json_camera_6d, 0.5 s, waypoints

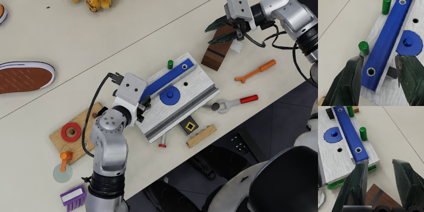R 133 -181 677, -84 28 47, -18 -95 25, 29. L -45 -32 657, 34 -48 81, 88 47 -9, 37. Camera 771, 1 -25 -97
{"right": {"position": [0.133, -0.181, 0.677], "rotation": [-0.517, -0.120, -0.847, -0.184, -0.951, 0.247], "gripper": 0.029}, "left": {"position": [-0.045, -0.032, 0.657], "rotation": [0.338, -0.742, -0.579, 0.876, 0.472, -0.094], "gripper": 0.037}}

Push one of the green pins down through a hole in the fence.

{"right": {"position": [0.133, -0.181, 0.677], "rotation": [-0.512, -0.116, -0.851, -0.187, -0.952, 0.243], "gripper": 0.030}, "left": {"position": [-0.053, -0.043, 0.665], "rotation": [0.103, -0.788, -0.607, 0.989, 0.146, -0.022], "gripper": 0.037}}
